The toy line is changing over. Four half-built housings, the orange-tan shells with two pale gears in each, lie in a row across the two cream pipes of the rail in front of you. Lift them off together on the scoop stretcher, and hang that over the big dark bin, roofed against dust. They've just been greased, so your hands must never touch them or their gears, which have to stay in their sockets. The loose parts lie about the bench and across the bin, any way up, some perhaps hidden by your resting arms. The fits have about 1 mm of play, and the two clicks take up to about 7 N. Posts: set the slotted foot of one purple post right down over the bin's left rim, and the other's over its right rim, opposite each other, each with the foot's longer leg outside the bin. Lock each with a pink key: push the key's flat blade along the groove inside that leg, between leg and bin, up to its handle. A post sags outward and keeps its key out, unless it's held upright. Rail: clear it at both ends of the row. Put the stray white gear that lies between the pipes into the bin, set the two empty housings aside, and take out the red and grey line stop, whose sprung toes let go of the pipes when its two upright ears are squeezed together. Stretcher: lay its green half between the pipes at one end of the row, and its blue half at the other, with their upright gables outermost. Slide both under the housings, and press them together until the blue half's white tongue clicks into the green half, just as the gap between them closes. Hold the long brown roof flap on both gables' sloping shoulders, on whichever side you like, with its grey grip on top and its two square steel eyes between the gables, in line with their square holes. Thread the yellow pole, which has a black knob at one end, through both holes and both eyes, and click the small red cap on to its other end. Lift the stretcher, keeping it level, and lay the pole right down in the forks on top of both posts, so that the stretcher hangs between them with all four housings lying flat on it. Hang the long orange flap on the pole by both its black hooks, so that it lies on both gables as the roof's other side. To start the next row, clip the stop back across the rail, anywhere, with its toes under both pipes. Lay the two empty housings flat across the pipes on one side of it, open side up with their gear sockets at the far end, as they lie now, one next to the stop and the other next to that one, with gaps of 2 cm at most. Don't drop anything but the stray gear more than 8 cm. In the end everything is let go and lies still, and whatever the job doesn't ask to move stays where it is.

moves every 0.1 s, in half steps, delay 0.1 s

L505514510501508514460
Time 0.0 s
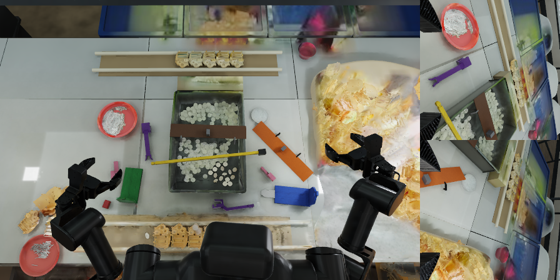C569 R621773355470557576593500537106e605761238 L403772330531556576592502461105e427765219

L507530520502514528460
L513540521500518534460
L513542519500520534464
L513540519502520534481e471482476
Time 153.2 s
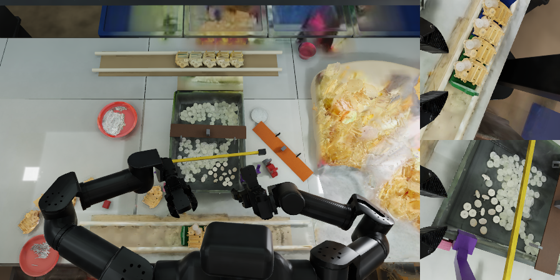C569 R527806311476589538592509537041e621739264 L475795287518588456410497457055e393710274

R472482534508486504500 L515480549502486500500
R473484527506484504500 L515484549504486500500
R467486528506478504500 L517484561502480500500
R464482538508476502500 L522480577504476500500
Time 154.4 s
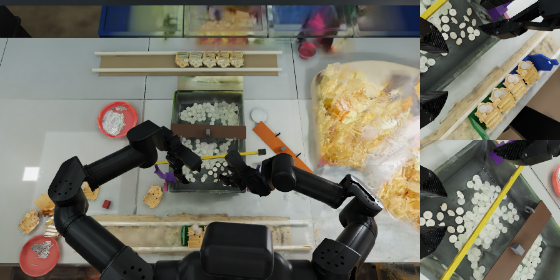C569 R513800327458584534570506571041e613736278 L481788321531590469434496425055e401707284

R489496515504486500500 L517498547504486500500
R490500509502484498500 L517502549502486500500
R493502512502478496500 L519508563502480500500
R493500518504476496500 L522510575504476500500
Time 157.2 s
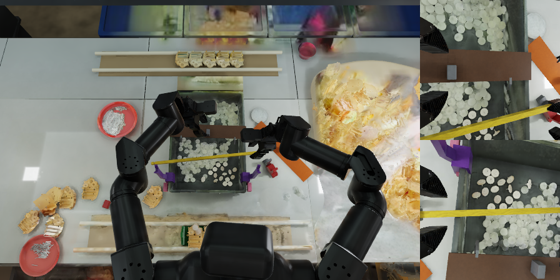C569 R544809353471596499493499600041e610713293 L493806378538593498496500400055e440718303

R508502504
R508502502498496498500
R508504504
R506504504500496498500
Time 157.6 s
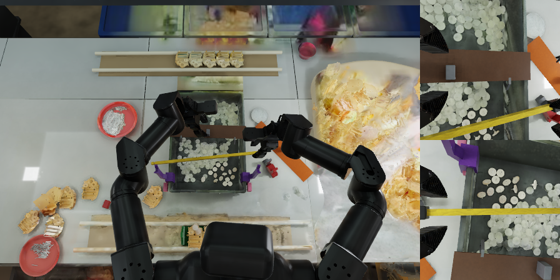C569 R546810354472596498491500600041e610712293 L493806378538593498496500400055e441718303

R506502502
hold
hold
hold
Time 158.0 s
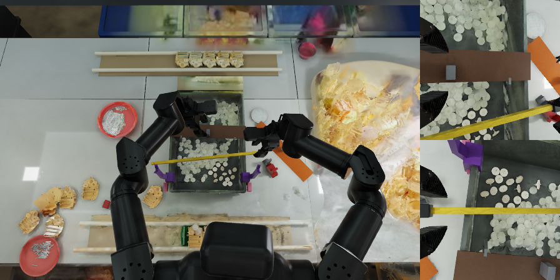C569 R548810354473596498490500600041e609712293 L493806378538593498496500400055e441718303

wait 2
R492518498500500498500 L506518498
R488532497 L512532497502500498500
R488534493 L512534493
R492530494 L506528496
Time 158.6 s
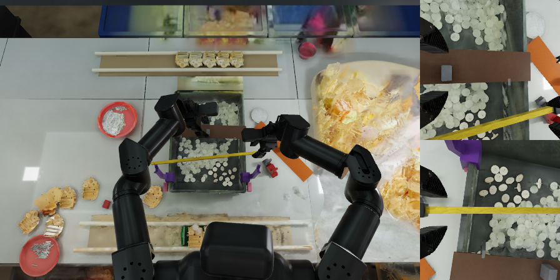C569 R546814354474596498490500599041e608714294 L495810378539592499496501400055e443720303

R492524496 L506522500
R494522496 L506520500
R496518498 L504516498
R496516498 L504514498
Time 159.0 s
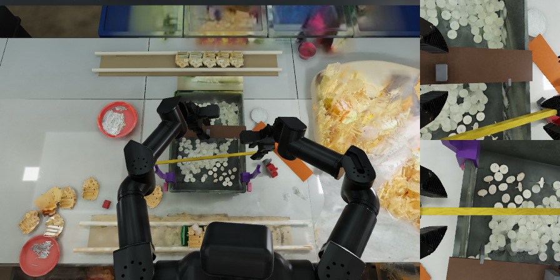C569 R545818354474596498490500599041e606716294 L496814378539592499496501400055e446722303

R496514498 L502514498
R496514496 L502512500
R496512498 L502512500
R496512498 L502512498
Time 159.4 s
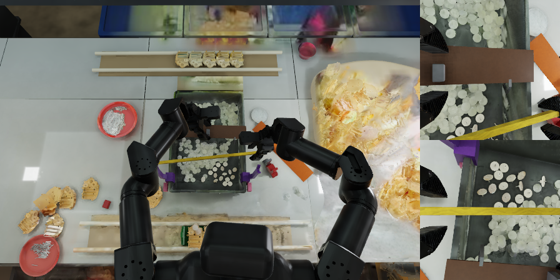C569 R544820354474596498490500599041e605717295 L497816378539592499496501400055e449724303

R498508498 L500508498
R500504498 L498504498
R500502498
hold
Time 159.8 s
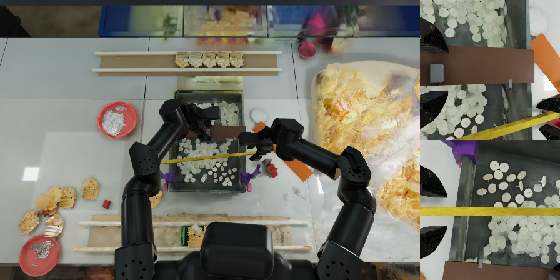C569 R544821354474596497490500599041e604718295 L498817378539592499496501400055e450724302

L496502498
L496502498
hold
hold
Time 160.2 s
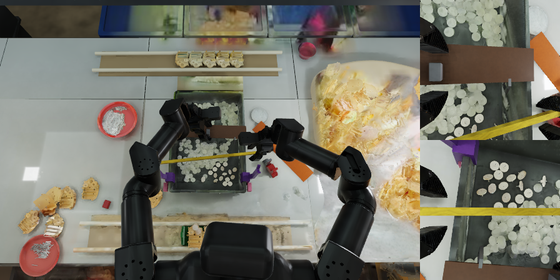C569 R544821354474596497490500599041e604718295 L498817378539592499496501400055e450724302

hold
hold
hold
R498500500500500498460 L500500500500500500460
R498500500500500498460 L500500500500500500460
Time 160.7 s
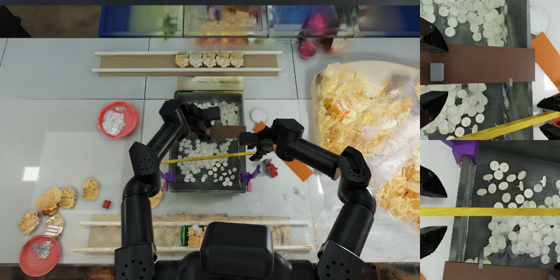C569 R544822354474597497490500600036e604718295 L497817377539592499496501400051e450724302

R498500500500498500469 L500500500500500500460
R500498502500500500489 L500500500500500500472
R500498502500500500489 L500500500500500500476
R500498502500500500489 L500500500500500500476
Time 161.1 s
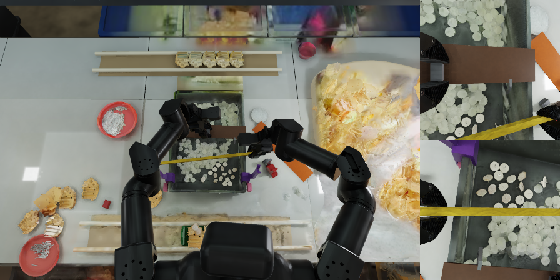C569 R544822353474597497489500599012e604718295 L497817378539592499496501400026e450724302

L500500500500500500476
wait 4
R502476500
R502450500
R526444497501502510490
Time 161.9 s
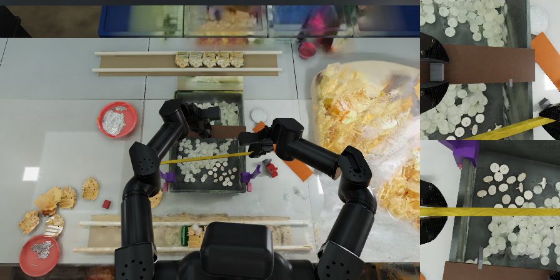C569 R544819353475597497489501599012e606717294 L497817378539592499496501400026e450724302

R546452494501502518490
R554470493499504514490
R549478489499502516490
R555480483499502520490
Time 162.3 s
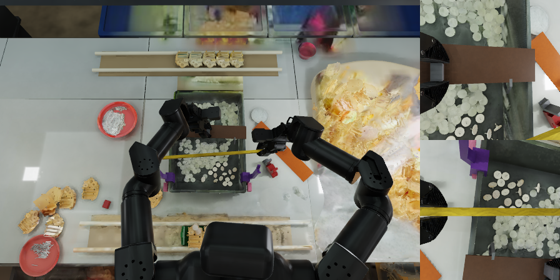C569 R552810352465594497490500600012e615713288 L497817378539592499496501400026e450724302

R575484482499506520490
R549492489499504512490
R547492487499506510490
R553488481501506514490
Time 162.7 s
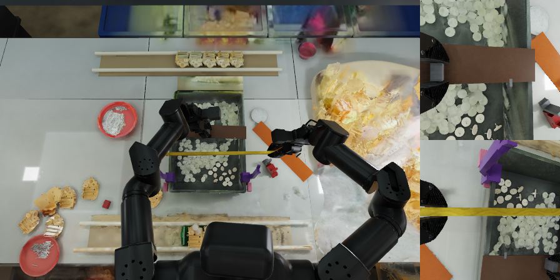C569 R563807349454589497492499600012e624712280 L497817378539592499496501400026e450724302

R575488478501508516490e539506444
R547494485499506510490e522510465
R547496485500506508490 L500484500
R553490479503506510490 L500466500
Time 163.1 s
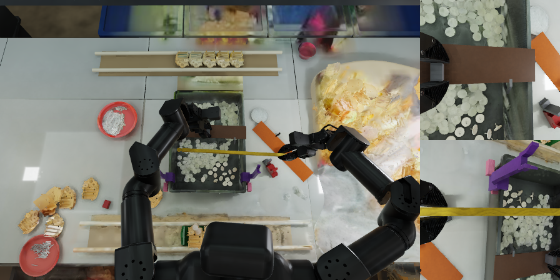C569 R573805346446584499496498600012e630713272 L497817377538592499496500400026e449724302

R577492474501510510490 L502454504
R547496481500506506490 L504468504
R545498482500506506490 L504460502
R553494473502506508490 L502446500
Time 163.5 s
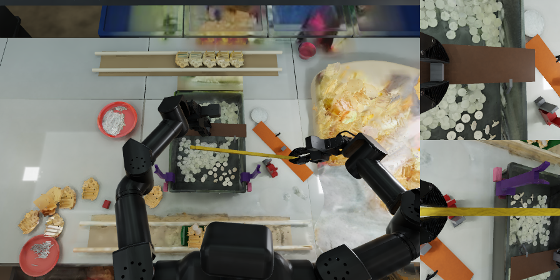C569 R584803342441581503500497600012e634712265 L497811377538592499496500400026e444720303

R576498468500510506490 L502430504
R549500479500508504490 L504452502
R543502478500506502490 L506448500
R550500469502506502490 L506434496
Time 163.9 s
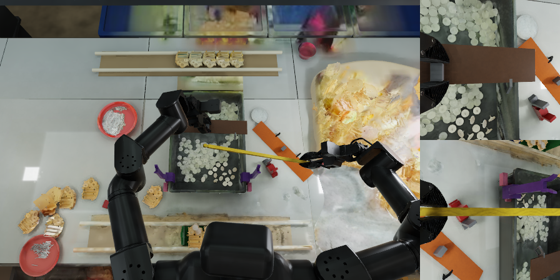C569 R594802337438578506505496600012e637710259 L497801377538592499496500400026e438715304

R570502462502510500490 L506418498
R547502471500508500490 L506442500
R543502472500506500490 L506444494
R550502465502504500490 L503436484
